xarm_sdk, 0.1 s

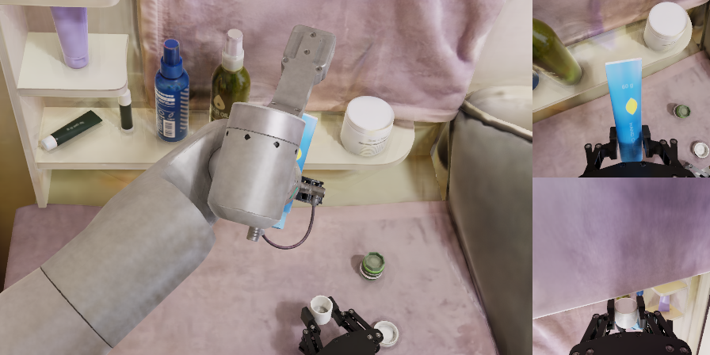R 395 49 50, 91 41 -6, -42 91 -1, 25. L 491 102 175, 56 -21 -80, -32 -95 2, 29. Camera -5 206 809, 62 -10 -78, -5 -99 9
right.set_servo_cartesian([394.8, 49.3, 50.4, -173.6, 86.3, -149.1])
right.set_gripper_position(307)
left.set_servo_cartesian([490.8, 101.6, 174.5, 178.2, -36.4, -17.6])
left.set_gripper_position(344)

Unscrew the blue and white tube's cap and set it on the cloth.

right.set_servo_cartesian([391.9, 54.1, 23.8, -180.8, 86.1, -156.3])
right.set_gripper_position(7)
left.set_servo_cartesian([485.4, 90.2, 146.0, 178.6, -29.0, -17.2])
left.set_gripper_position(0)
